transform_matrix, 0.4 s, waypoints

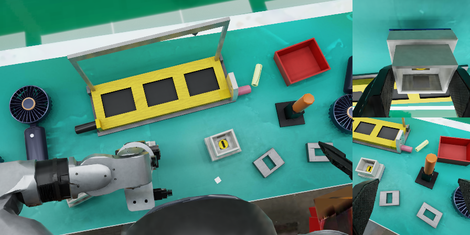R 161 -274 192, 72 34 -60, 38 -92 -6, 82. L 202 73 60, 27 -1 -96, 5 100 0, 49. Camera 98 16 731, 24 -4 -97, -17 -99 0
right matrix: 0.577 0.384 0.721 0.161 0.189 -0.921 0.340 -0.274 0.795 -0.060 -0.604 0.192; gripper: 0.082
left matrix: -0.962 0.052 0.267 0.202 0.050 0.999 -0.015 0.073 -0.267 -0.001 -0.964 0.060; gripper: 0.049

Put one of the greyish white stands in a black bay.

left matrix: -0.965 -0.032 0.261 0.305 -0.030 0.999 0.010 0.025 -0.261 0.002 -0.965 0.093; gripper: 0.008
